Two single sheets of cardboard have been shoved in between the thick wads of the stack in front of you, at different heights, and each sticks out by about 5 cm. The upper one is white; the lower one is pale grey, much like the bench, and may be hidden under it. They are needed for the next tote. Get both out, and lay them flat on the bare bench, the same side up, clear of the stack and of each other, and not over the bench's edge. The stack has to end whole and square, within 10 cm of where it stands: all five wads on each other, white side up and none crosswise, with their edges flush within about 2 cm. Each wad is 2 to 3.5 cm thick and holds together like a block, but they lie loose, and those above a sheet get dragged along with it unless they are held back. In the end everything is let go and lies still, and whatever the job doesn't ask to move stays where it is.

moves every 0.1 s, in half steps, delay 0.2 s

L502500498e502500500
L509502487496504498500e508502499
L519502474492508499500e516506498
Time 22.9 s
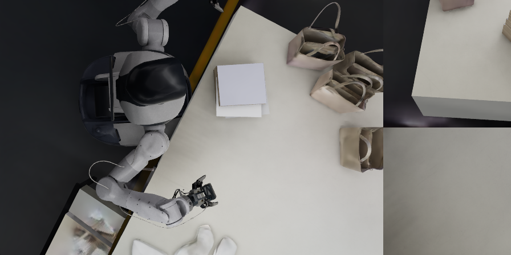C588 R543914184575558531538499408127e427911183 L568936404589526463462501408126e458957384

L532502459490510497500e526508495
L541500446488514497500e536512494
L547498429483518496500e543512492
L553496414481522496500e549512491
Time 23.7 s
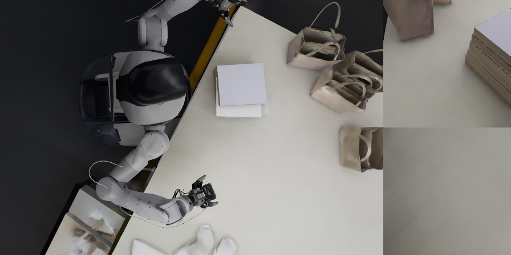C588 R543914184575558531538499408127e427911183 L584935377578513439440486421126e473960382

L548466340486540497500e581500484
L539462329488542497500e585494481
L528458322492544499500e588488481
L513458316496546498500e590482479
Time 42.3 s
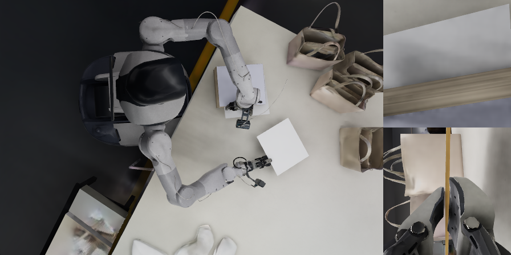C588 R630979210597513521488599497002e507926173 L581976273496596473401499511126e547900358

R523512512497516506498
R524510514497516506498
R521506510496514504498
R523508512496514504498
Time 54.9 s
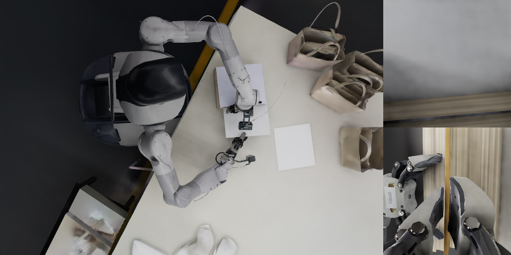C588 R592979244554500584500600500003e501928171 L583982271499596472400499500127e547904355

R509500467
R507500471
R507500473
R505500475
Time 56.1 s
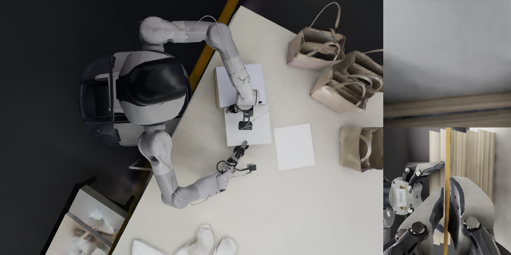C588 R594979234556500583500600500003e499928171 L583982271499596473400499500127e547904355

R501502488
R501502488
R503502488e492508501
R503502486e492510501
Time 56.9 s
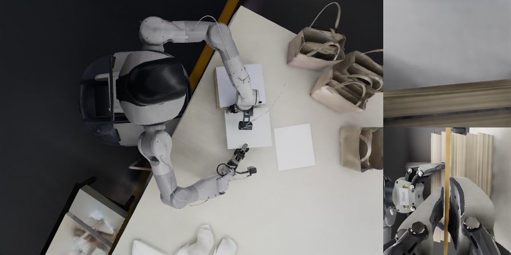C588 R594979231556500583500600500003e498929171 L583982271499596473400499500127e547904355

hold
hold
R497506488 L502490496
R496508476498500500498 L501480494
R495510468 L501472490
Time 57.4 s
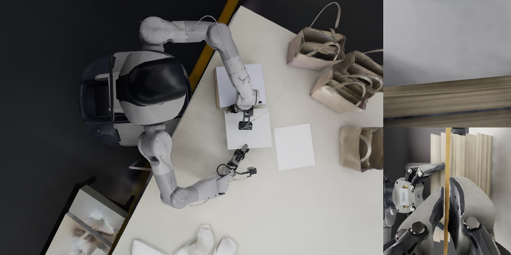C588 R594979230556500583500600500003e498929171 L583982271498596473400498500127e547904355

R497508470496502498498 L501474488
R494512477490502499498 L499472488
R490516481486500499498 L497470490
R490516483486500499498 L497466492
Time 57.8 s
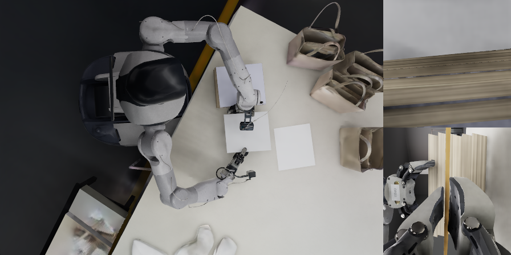C588 R593981225556503583501600496003e497928170 L584977271499596473400498499127e547902354

R490516485486500499498 L497466492
R490516485486500499498 L499466492
R495510490492500501498 L499480494
R495510492492500501498 L497480494
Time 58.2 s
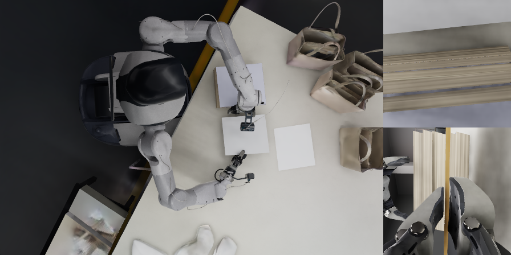C588 R591984222556511582501599486003e496926169 L584971270498596473400498500127e548899354

R493516491490500499498 L496474496
R491518489488502499498 L499466494e502468498
R491518489488500499498 L499466494e502466496
R491518489488500501498 L502468496
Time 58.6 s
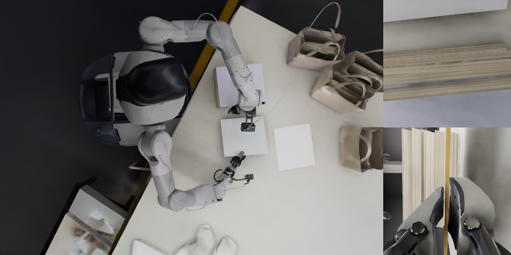C588 R590987220556516581502598479003e495925168 L583967269498596472400498500127e548896354

R495512492492500501498 L498482496
R498510496 L497480494
R500512500 L495474494
R498512500 L497472494
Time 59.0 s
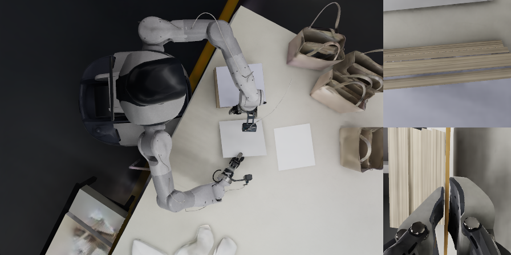C588 R589989218556520580502597474003e494924168 L584962269498596473400498500127e548892354

R498512504493502507527 L497484494e499474494
R501512506485504512527 L498494496e499476494
R505506510480504516534
R505506512474504521518 L498500496
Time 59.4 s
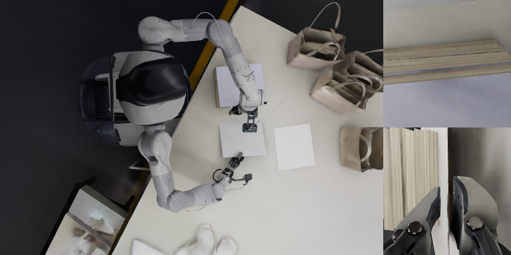C588 R589992219556527578497595469024e493923167 L584959269499596472400498499127e548889354

R507502513472506521524 L496500496
R509498511474506519516 L496500496
R510496497479502512516 L498500496
R510494481483502508509
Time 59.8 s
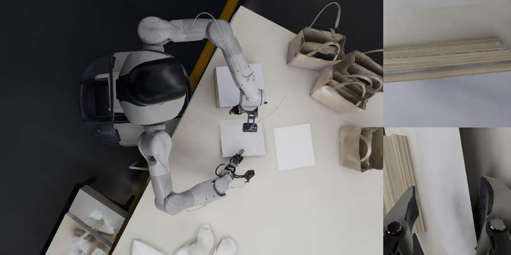C588 R590995221553551568480585451055e491919166 L584959269499596473400499500127e548888354

R509496469484502506505 Le500486496
R504496481490502503500 Le498484498
R504498481492502503500 L502500504
R505500473490500503500
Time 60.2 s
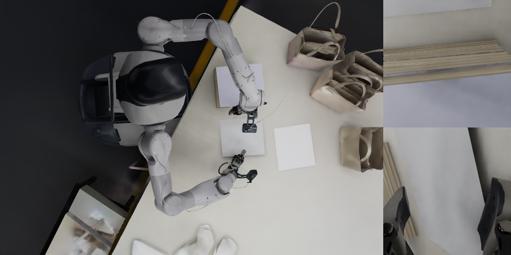C588 R591994217551560562476579443063e491917165 L583959268499596473400499500127e547887353

R509498467488502503500
R506498477492502501500
R502488484494500501523
R502480484494500503523
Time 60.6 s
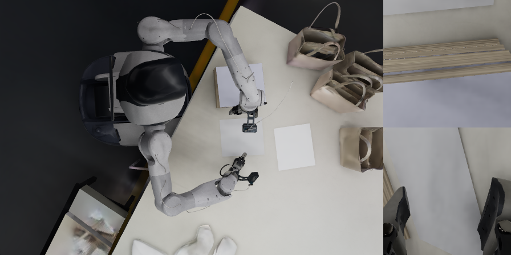C588 R592994212550565557474574438063e491916165 L584959269499596473400499500127e547886353

R506474481494502501514
R505478485
R501480492498500500525
R502480496498500500525
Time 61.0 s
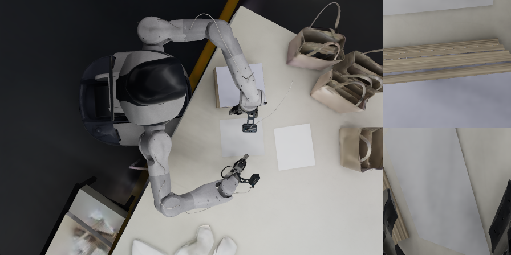C588 R593991209549567555473572436085e490915165 L583959269499596473400499500127e547886353

R502478498500500500516
R500482496
R500484496
R500486498
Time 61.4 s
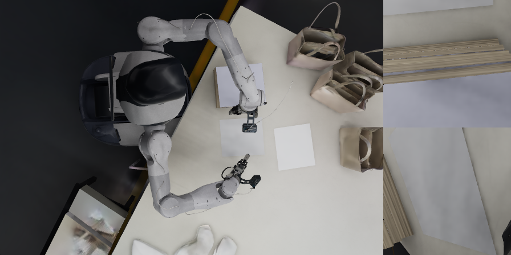C588 R593987209549568555473572436110e489914164 L583959268499596473400499500127e547886353

R500486498
R500488498 Le500490496
R502488498 Le500490496
R500492498
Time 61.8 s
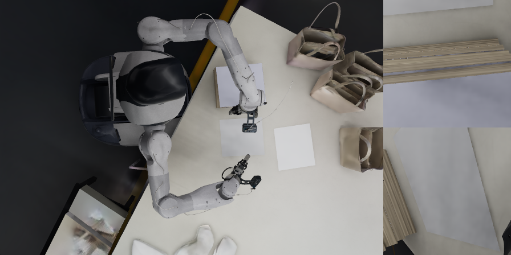C588 R593985209549568555473572436110e488913164 L583959268498596472400498500127e547886353

R500492498500500500516
R500492498498500500516
R502490498498500500510
R500490498
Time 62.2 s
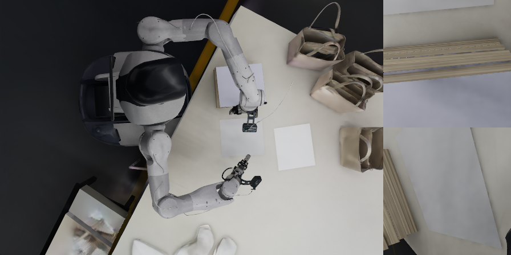C588 R593983208549568555472571436124e488913164 L584959269499596473400499500127e547885353

R500490498
R500490498
R500490498
R500492498
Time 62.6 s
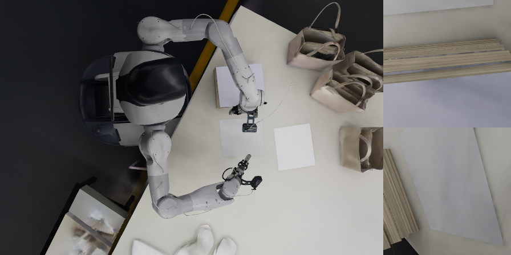C588 R593981208549568554473571435125e487912164 L583959269499596473400499500127e547885353

R500492498
R500492498
R500496498
hold
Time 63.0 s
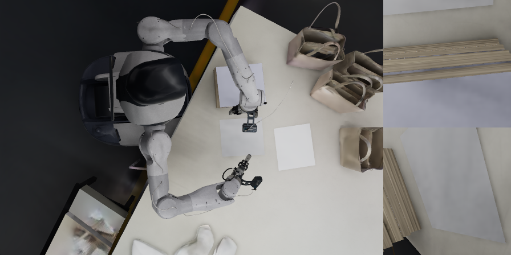C588 R593980208549568554473571435125e487912164 L583959269499596473400499500127e547885353

hold
hold
hold
hold
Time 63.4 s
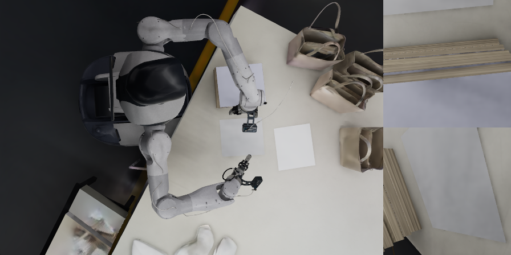C588 R593980208549568554473571435125e487912164 L583959269499596473400499500127e547885353

hold
hold
hold
hold
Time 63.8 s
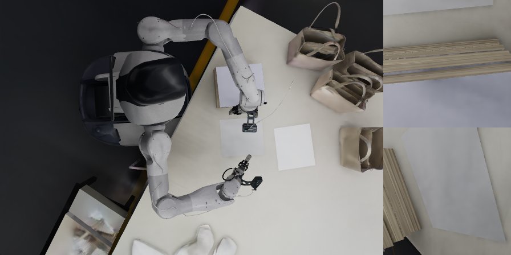C588 R593980208549568554473571435125e487912164 L583959269499596473400499500127e547885353

hold
hold
hold
hold
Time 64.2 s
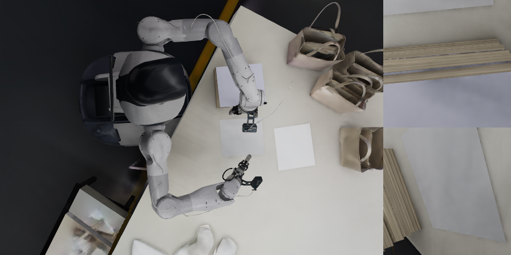C588 R593980208549568554473571435125e487912164 L583959269499596473400499500127e547885353

done
